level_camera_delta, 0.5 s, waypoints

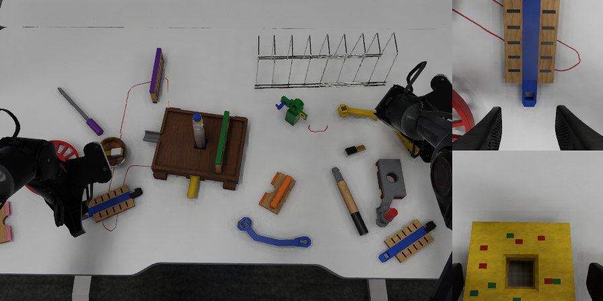R 411 815 420, 56 80 22, 37 -1 -93, 100. L -287 789 249, 0 100 0, 42 -1 -91, 42. Camera 853, -1 91 42, 100 1 0

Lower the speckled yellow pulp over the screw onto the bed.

R501499505501497498501 L501499499500500501499
